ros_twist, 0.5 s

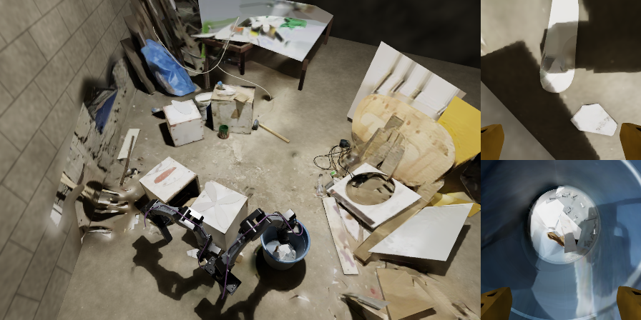R 423 -409 330, 18 -19 -97, -72 -70 0, 70. L 74 -71 132, -2 4 -100, -95 32 3, 78. Camera -231 -598 1770, 51 41 -76, 63 -77 0

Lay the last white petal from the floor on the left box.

right_twist: {linear: {x: 0.001, y: 0.000, z: 0.138}, angular: {x: 0.01, y: 0.00, z: 0.00}}
right_gripper: {position: 0.071}
left_twist: {linear: {x: -0.010, y: -0.029, z: -0.101}, angular: {x: -0.02, y: 0.00, z: -0.09}}
left_gripper: {position: 0.079}
